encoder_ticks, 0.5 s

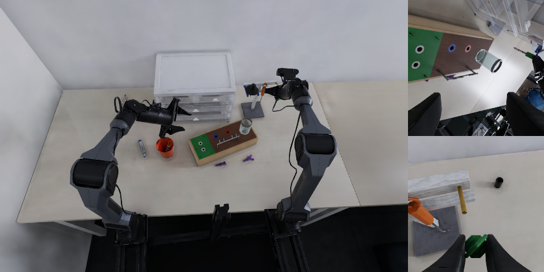R joints -13 109 -90 -2 40 4, 503 -349 190, 58 -9 -81, -14 -99 1, 18. L joints -14 95 -68 -58 58 -22, 346 75 232, 20 -76 -61, 57 -42 71, 60. Camera -159 30 990, 50 -3 -87, -5 -100 1
1904,3290,1024,2027,2504,2093,18,1892,3131,1269,1387,2705,1798,60

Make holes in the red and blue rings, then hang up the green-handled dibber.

1906,3304,995,2028,2491,2096,12,1892,3131,1269,1387,2705,1798,60
